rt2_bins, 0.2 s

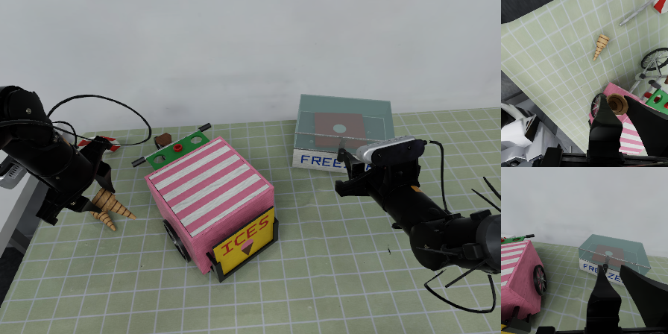R 421 -168 163, 93 27 -26, 27 -96 -2, 33. L 337 281 173, 20 -6 -98, 88 -42 21, 31. Camera 17 9 606, 66 3 -75, 0 -100 -5

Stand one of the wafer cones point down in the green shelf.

0 117 129 141 127 125 150 169 142 121 145 146 117 112 186
